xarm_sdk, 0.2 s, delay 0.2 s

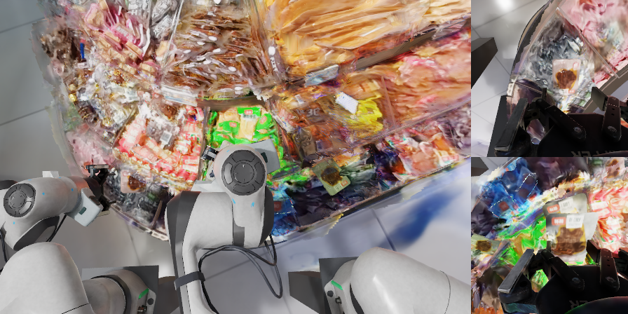R 314 14 999, 31 7 -95, 44 87 21, 65. L 302 366 814, 25 -23 -94, 97 0 26, 78. Camera 78 9 1852, 28 -1 -96, -4 -100 0
right.set_servo_cartesian([313.6, 14.3, 998.9, 167.6, 13.9, 150.4])
right.set_gripper_position(627)
left.set_servo_cartesian([302.4, 365.8, 813.7, 164.5, 12.7, 86.6])
left.set_gripper_position(757)

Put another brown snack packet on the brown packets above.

right.set_servo_cartesian([311.4, 13.7, 1002.1, 167.9, 13.8, 150.8])
right.set_gripper_position(617)
left.set_servo_cartesian([302.4, 365.9, 813.6, 164.5, 12.6, 86.5])
left.set_gripper_position(755)
